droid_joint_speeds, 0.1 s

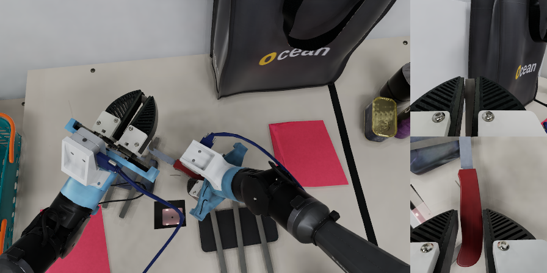R joints 32 96 -52 28 22 -41, 312 -39 49, 32 42 -85, 77 -64 -2, 26. L joints -28 91 -39 14 -54 -10, 400 37 258, 79 -60 10, -61 -80 0, 11. Camera 164 -40 733, 33 -3 -94, -11 -99 -1

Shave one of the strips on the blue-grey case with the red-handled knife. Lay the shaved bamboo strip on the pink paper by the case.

[0.46, -0.07, 0.12, -1.48, -0.25, 2.19, 1.00, 0.07, -0.56, -0.04, -0.10, 1.24, -0.07, 0.95]
